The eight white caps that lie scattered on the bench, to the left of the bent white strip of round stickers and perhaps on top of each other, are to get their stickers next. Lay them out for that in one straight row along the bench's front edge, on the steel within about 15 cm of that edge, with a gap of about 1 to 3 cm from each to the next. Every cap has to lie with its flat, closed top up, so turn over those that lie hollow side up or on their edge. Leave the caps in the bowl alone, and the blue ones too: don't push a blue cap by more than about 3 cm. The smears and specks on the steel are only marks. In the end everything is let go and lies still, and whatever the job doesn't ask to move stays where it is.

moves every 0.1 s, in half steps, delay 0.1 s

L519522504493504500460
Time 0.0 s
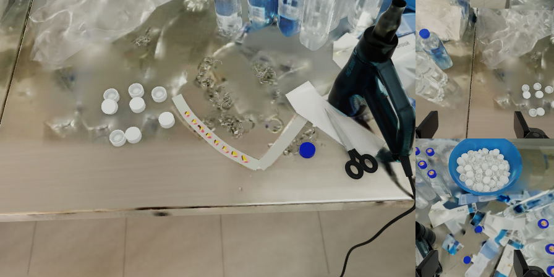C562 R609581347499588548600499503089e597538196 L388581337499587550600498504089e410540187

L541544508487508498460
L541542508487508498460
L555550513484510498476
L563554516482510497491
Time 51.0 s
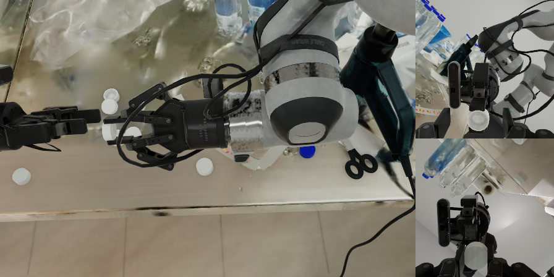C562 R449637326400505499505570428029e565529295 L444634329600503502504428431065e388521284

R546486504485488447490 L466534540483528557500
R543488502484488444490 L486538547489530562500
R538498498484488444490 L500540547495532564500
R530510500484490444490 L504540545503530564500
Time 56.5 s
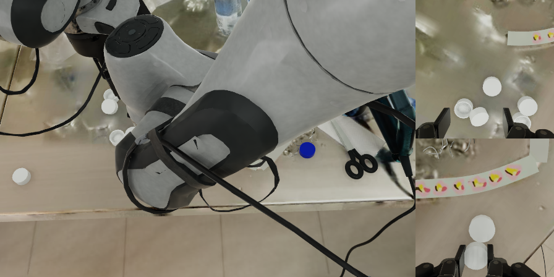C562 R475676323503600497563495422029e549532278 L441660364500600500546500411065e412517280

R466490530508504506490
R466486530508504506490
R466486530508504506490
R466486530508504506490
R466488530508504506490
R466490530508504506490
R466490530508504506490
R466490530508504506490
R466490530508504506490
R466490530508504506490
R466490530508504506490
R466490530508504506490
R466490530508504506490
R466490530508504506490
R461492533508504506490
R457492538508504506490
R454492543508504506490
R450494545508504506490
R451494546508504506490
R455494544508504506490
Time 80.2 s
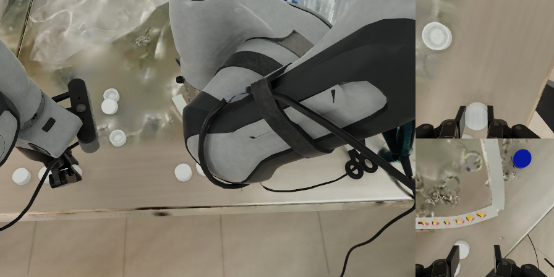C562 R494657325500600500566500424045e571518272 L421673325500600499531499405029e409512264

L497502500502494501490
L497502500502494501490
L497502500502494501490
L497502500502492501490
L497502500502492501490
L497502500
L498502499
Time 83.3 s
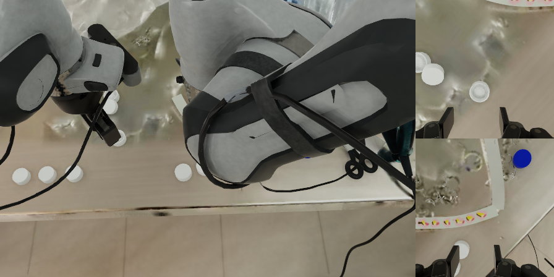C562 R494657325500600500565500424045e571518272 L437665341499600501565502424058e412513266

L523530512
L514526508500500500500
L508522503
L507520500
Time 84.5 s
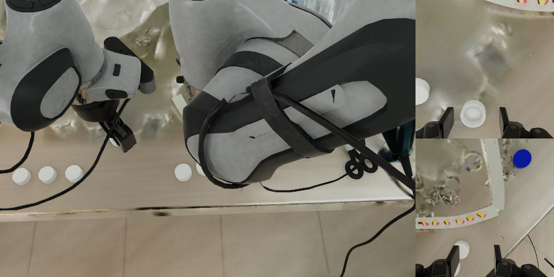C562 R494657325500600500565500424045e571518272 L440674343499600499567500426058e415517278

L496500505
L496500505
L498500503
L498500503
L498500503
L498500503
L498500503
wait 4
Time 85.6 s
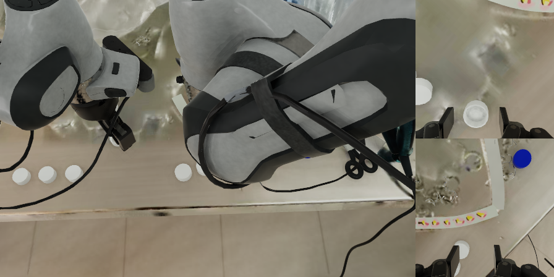C562 R494657325500600500566500424045e571518272 L439674343499600500567500426058e415517278

hold
hold
R486490499489500512540 L501500498501500498460
R471480499478498523540 L501498498501500498460
R459472502470498535540 L501498498501500498460
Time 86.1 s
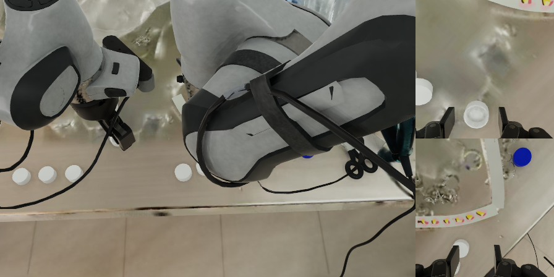C562 R493657325497600497566500425052e571518273 L439675343500600500567500426048e415517278

R454464508467498538528 L502498497500500500460
R452462507466498540514 L501500496498500499471
R448462504466498540500 L501498496498500499471
R444464501465498541500 L501480496499500494471
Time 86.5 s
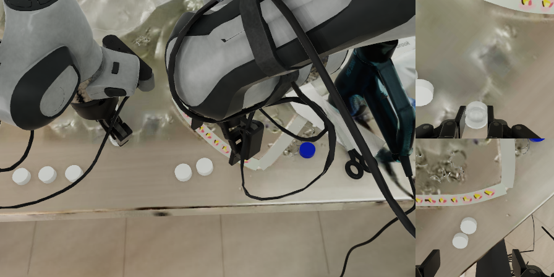C562 R487652325478596480567500426086e572518275 L439674344500600500567500426029e415517278

R443468503465498541500 L501460496499500492490
R444474506472500541500 L502448494492498477490
R445480511482502541500 L502436491486498465490
R446488513495506544500 L499428484482498457490
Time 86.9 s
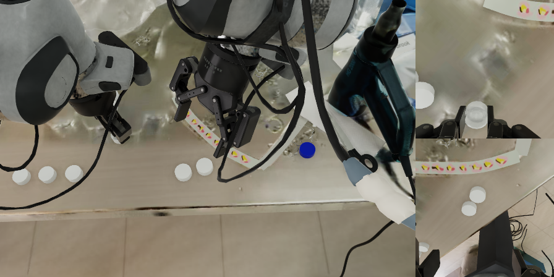C562 R481645324458584465568503427087e574518277 L441673344507600498568493427029e414516277

R448488509504510545500 L497424483480498453490
R452488507510514547500 L503424480481496451490
R461492509514516545500 L507428478481494449490
R470490508515516543500 L511430475483492448490
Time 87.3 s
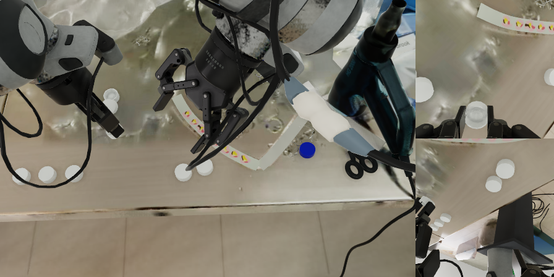C562 R472641325437570467562521425087e574518279 L440666343530595488565470430029e411515274

R474486508515516543500 L513432472486490445490
R476484509515518543500 L514432471491490444490
R474482508514518545500 L515430466495488442490
R475484504514516545500 L515428466501488444490
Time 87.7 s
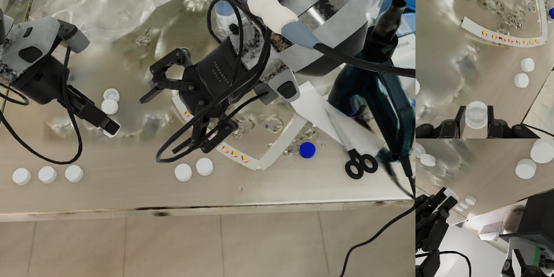C562 R465637326419554478549541423087e574518279 L442659340555582484558449437029e408515273

R472488504513516547500 L515428466504488444490
R471496506513516547500 L516430462511490444490
R468506506513516547500 L515430459514490443490
R467516508512516544500 L514432461519490444490
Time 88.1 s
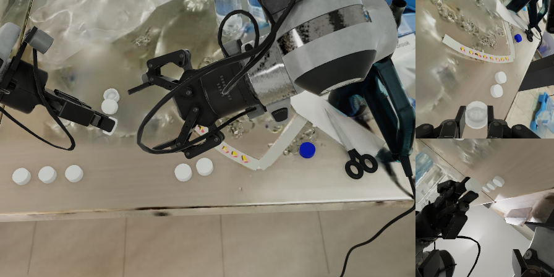C562 R460631326406531487530559425087e573519280 L443652338576564489545436438029e404515273

R464524508512516544500 L514434461519492444490
R462528507510514540500 L514436463521492444490
R462530507508514536500 L513440465521494444490
R465530517508514523500 L514444468515494442490
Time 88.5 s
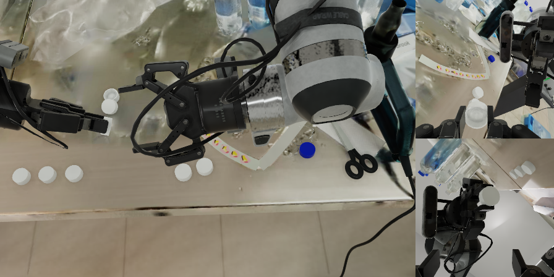C562 R454630326400507495509569428087e568523286 L444645333591542497529432433029e401515273

R465526527506514512500 L512448469510496443490
R473522527503512502500 L510462480503496455490
R476518519500508500500 L508464486500496460490
R482520511 L507464490500498463490
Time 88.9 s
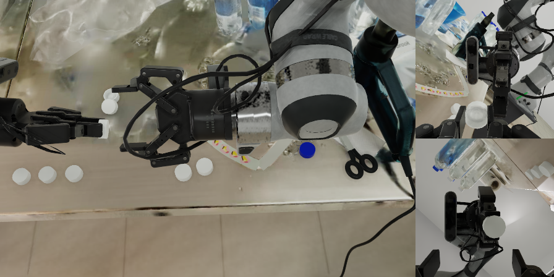C562 R450630328400498500499573431087e563527291 L446639329598520500514431429029e397517280

R484526505 L507460490499498464490
R485530504496504495500 L506464492499498467490
R484534498495502494500 L504472495499496477490
R484538495493498492500 L501476498500498483490
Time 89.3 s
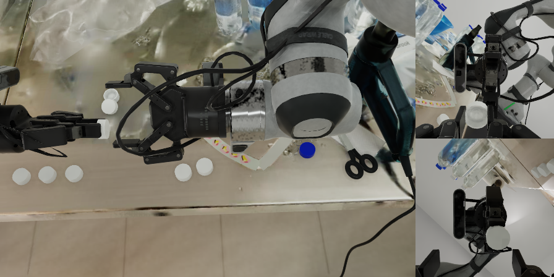C562 R448628329400496500497573432087e563528291 L447636327600506500505429429029e395521286

R482540491493496492500 L500478500499498487490
R482542491492496491500 L502476501500498490490
R486540492492496491500 L500478500500498490490
R489540495493498490500 L501478498499498492490
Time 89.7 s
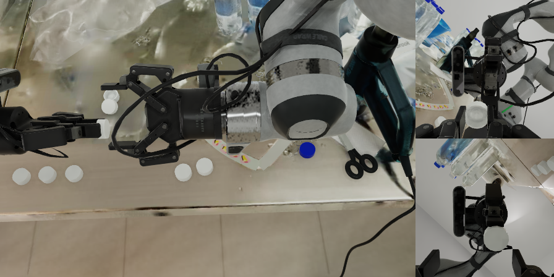C562 R447629328400496499497573431087e562528291 L447636327600504501503429429029e394522288

R492538497493498490500 L501478498499498492490
R495536496493498490500 L501478498499498492490
R495536496493498490500 L501478498499498492490
R495536496492498491500 L501478498499498492490
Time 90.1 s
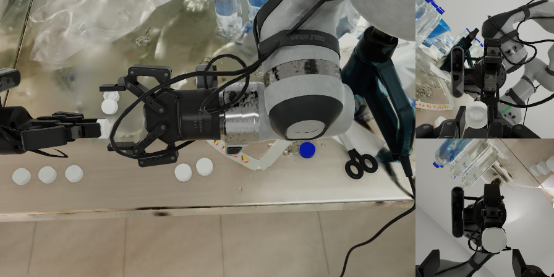C562 R446629328400496499498573431087e562528291 L447636327600503501503429429029e394522288

R495536496493498492500 L501482498500498493490
R495536496493498492500 L501488498
R495536496493498492500 L502494497
R495534496493498492500 L505496496
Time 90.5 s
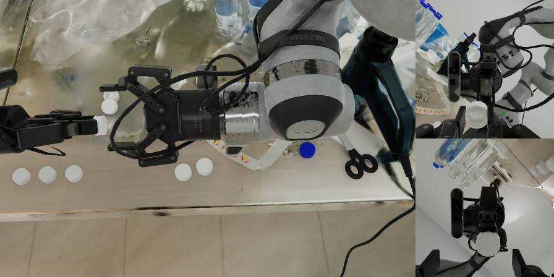C562 R446629328400496499498573431087e562529291 L446634327600500502501429429029e393522288

R494534495493498492500 L505498496
R494532495493498492500 L505498496
R495528496493498492500 L505498496
R495524496493498492500 L505498496
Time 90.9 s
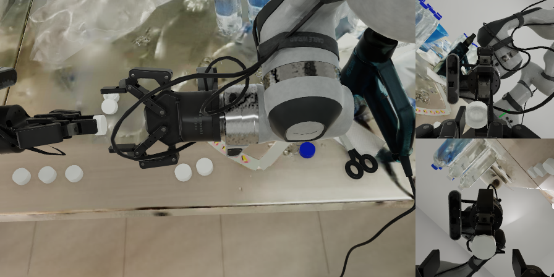C562 R446631328400497499498572431087e562529292 L446634327600500502501429429029e393522288

R495522496495498494500 L505498496
R495522496495498494500 L505498496
R495522496495498494500 L505498496
R496522495495498494500 L502500497
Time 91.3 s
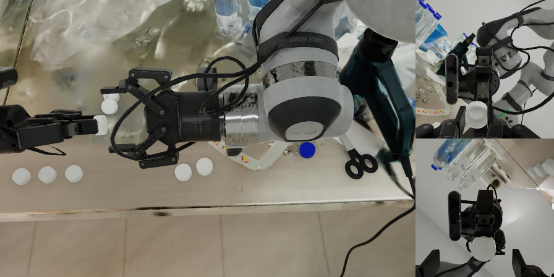C562 R446631328400497499498572431087e561529292 L446633327600500501501429429029e393522288

R496522495495498494500
R496520495495498494500
R497516498496498495500
R497514498496498495500
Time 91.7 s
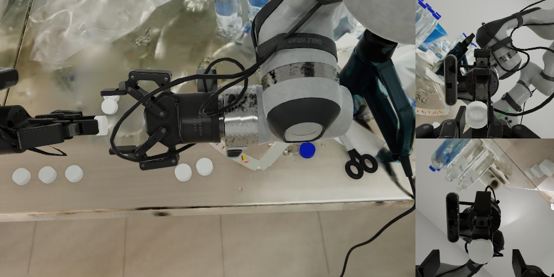C562 R446632327400498499499572430087e561529292 L447633327600500501501429430029e393522288

R497514498496498495500
R497514498496498495500
R498514496496498495500
R498514496495498496500
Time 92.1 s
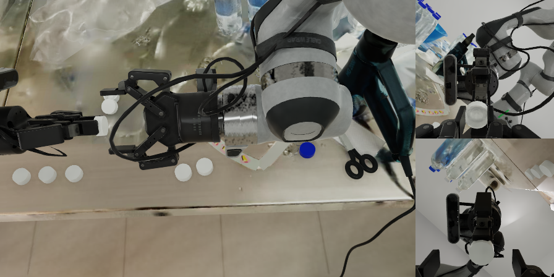C562 R446632328400498499499572430087e561529292 L447633327600500501501429429029e393522288

R499518494
R500522493
R500522493
R499518492
R498514493
R498512493
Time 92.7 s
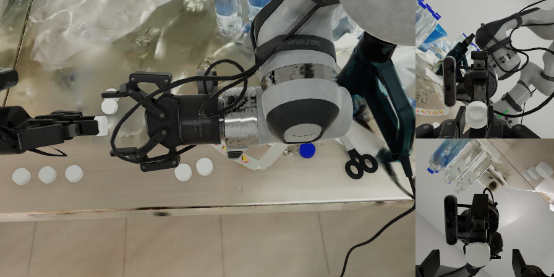C562 R446633327400499499500571430087e561530292 L447633327600500501501429429029e393522288

R498510496
R498510496
R498510496
R498510496
R498512496
R498510496
R500508497
R498506499
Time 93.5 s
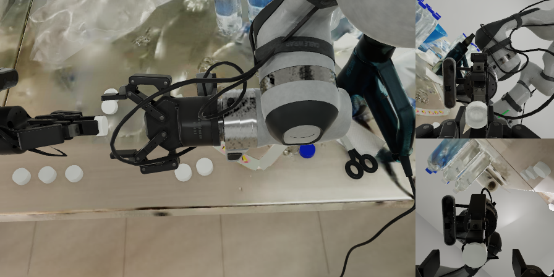C562 R446634327400499499500571429087e560530292 L447633327600500501501429429029e393522288

R500504500
R500504500
R500504500
R500504500
R500504500
R500504500
R500504500
R500504500
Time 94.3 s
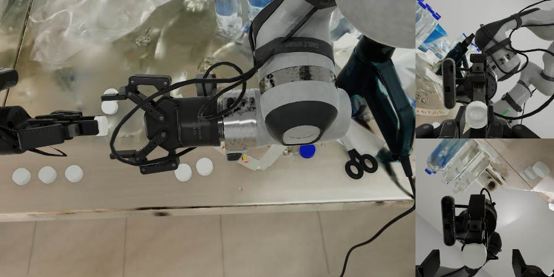C562 R446634327400499499500570429087e560530292 L447633327600500501501429429029e393522288

hold
hold
hold
R503500500501500498460
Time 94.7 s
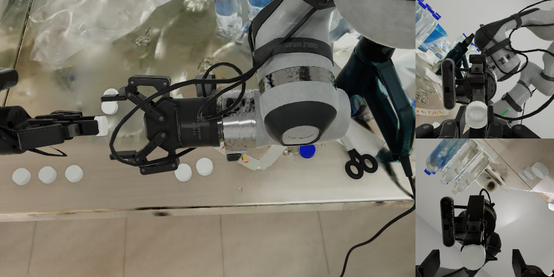C562 R445635327400500499501570429087e560530292 L447633327600500501501429429029e393522288

R501500498501500498460
R501498498500500500460
R501496498500500500460
R501496498500500500460
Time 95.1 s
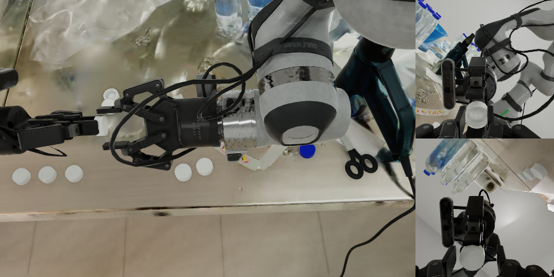C562 R446635327400500499501570429050e560530292 L447633327600500501501429429029e393522288

R502496501500500500460
R501496496500498500469 L502494501
R501498496500500500470 L502494501
R501498496500500500470 L502494501
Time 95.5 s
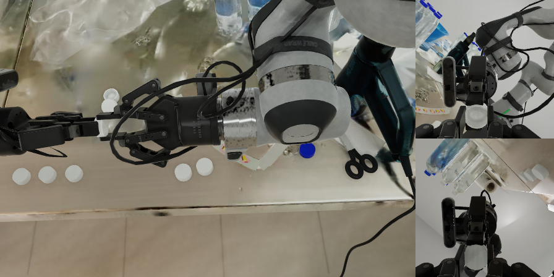C562 R446635327400500499501570429029e560530292 L447634327600500502502429429029e393522288

R501498496500500500470 L502494501
R501496496 L502494501
R501496496 L502494501
R501498496 L502494501
R501498496 L502494501
R501498496 L502494501
R501498496 L502494501
R501496496 L502494501
R501496496 L502494501
R501498496 L502494501
R502498494 L502494501500500500523
R502498494 L502494501498500499523
R519498494501498496490 L482494501499500504523
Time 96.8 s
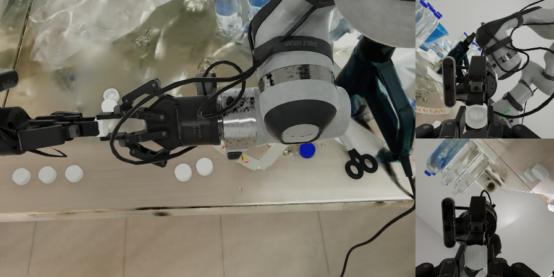C562 R446635327400500499501570429029e560530292 L447634327600500502501429429032e393522287

R536498494499498492490 L460500500497498510515
R547498497495496476490 L440514508489494525500
R554494500490494463490 L423528513482490539500
R557482500489492455490 L431544524476490549500
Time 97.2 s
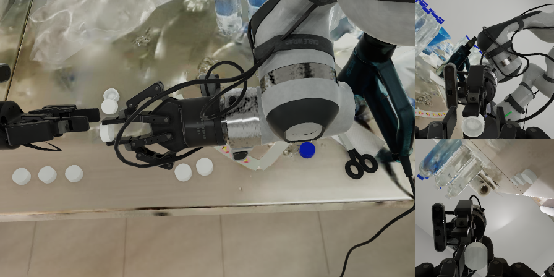C562 R448638327400508496508569428029e561529291 L443632329600503504505429430051e393520284

R558470498488492452490 L444552533476490557500
R558470495488492452490 L460554535476492559500
R557478490488492452490 L474558533476494559500
R551490485488492452490 L480558530478496561500
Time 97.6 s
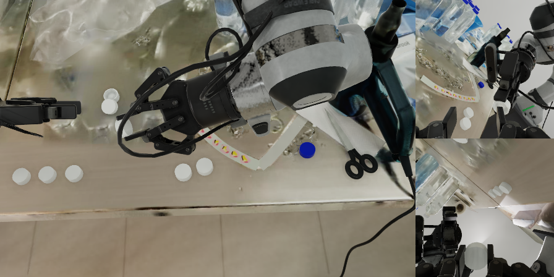C562 R455637328406533490529559425029e568522284 L436637337596527510527427438051e396516275

R543500485487492451490 L482558529481496560500
R535508486487492451490 L481556526482496561500
R525512489487492451490 L478552523484496563500
R517518490488492452490 L476548522485496561500
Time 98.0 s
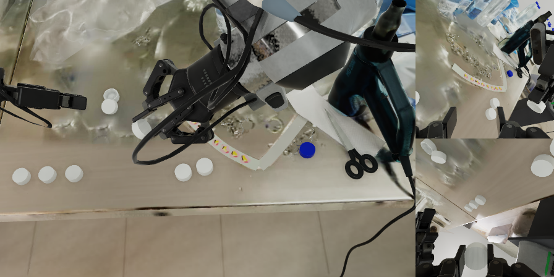C562 R462638327420557482548543423029e572519279 L435644344584553510549432445051e401513268

R513526492488492452490 L473546523487496562500
R506534492495498452490 L473544523488496561500
R501542496501502451490 L472542524488494561500
R492554497508504452490 L474540525489494562500
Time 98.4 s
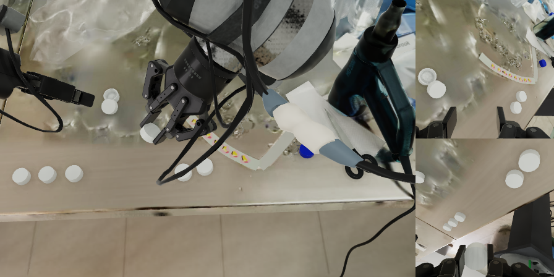C562 R464641327438575477559525424029e571519278 L433649348566575508568445451051e405512263

R488560496513506452490 L476536529491494560500
R486566499514506451490 L478534533493496560500
R486570499514506451490 L480532537495496558500
R485572504515506449490 L480534545493494557500
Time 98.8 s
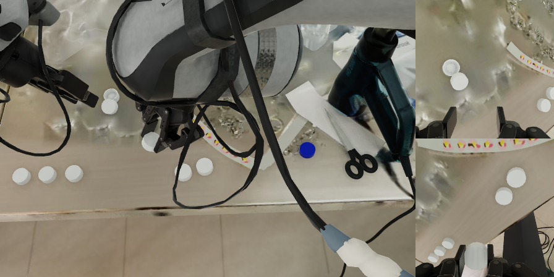C562 R463648326460590485563515423029e565521277 L430653351541591505583465456051e408512262

R485572507517506450490 L481538550494494555500
R486572505515506449490 L483546560493494554500
R489572505513506448490 L487554565491492553500
R493572510512506457490 L496552556492496534500
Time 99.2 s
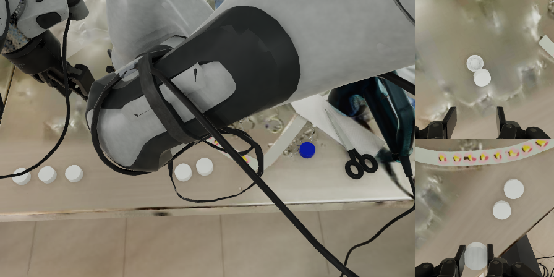C562 R461657326483599496563507422029e556526276 L427654355512599503591490460051e410512264

R498570516509506467490 L504548545494498518500
R505562516507504478490 L503540530494502508500
R511554513502502484490 L497532520495502506500
R512544507498502489490 L497524518496504505500
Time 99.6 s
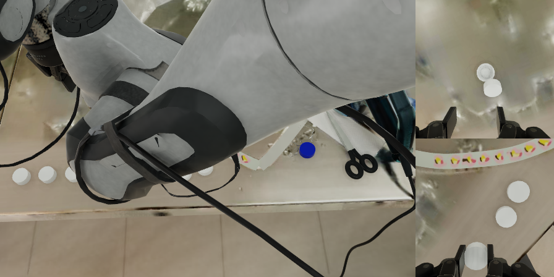C562 R459666327497600502561504421029e546533275 L427658359502600501593499463051e410514271

R513530502499502492490 L497522515496504505500
R513526499498500493490 L497522515498504503500
R511524498496500495490 L497522515496504505500
R510524497 L498522513496504505500
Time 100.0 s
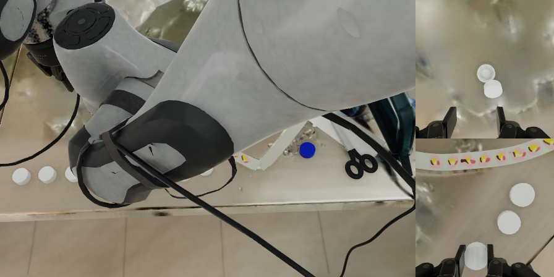C562 R459670327499600503561503421029e544535276 L427658360502600501593499463051e410514272

R508528496 L497522515496504505500
R506530495495498496490 L498522513496504505500
R505532494494498498490 L498522513496504505500
R505528494494498498490 L498522513496504505500
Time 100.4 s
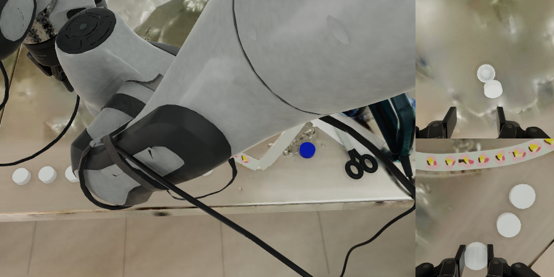C562 R460671327500600503561502421029e543536276 L427658360502600501593499463051e410514272

R503522492494498501490 L498522513498504503500
R503516492494498501490 L498522513498504503500
R503512492493498500490 L498522513
R506512492493498500490 L496520512
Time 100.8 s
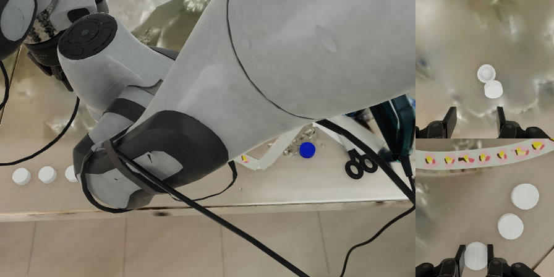C562 R459673328500600503561503421029e542537276 L427658360501600501593499463051e410514272

R506512492493498500490 L496518512
R506512492493498500490 L496518512
R506512492493498500490 L497518510
R506512492493498500490 L497518510
R508512493494498498490 L497518510
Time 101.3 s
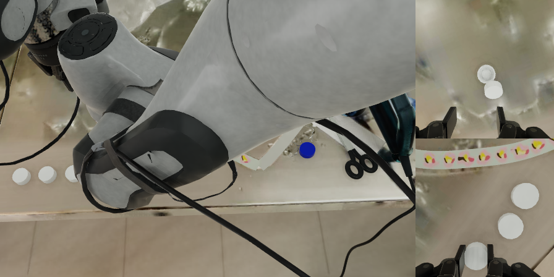C562 R459673327500600503561502421029e542537276 L427658360501600501593499463051e410514272

R506510495 L497518510
R505506494 L497518510
R500502493 L497518510
R500500493 L498514509
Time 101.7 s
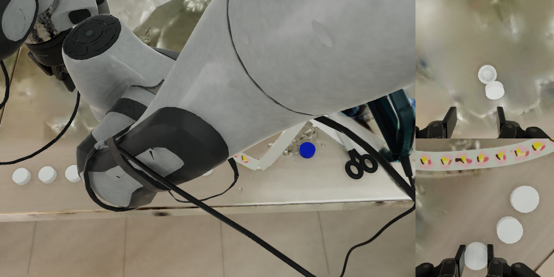C562 R460675328500600502561501421029e542538277 L426659361501600501592500462051e410515273

R500498493 L502508507
R499498494 L502504504
R499498494
R499498494
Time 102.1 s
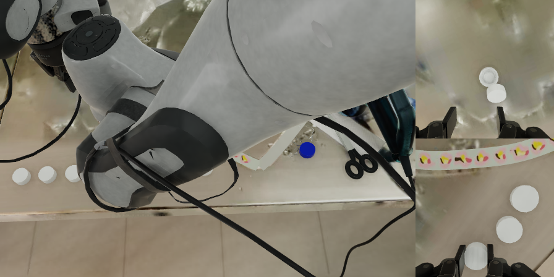C562 R460675327500600502561501421029e542538277 L426661361500600500592499462051e410515276

R500498493
R500500493
R502500494
R502500494
R502500494
